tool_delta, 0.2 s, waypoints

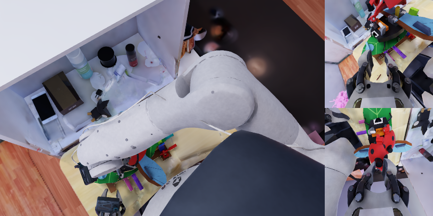R -120 856 115, 7 99 11, -41 -7 91, 18. L -175 979 -2, -4 45 89, 98 21 -6, 32. Camera 1150, 0 95 30, 100 0 0

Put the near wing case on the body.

R508501504498499500482 L500500500500500500501
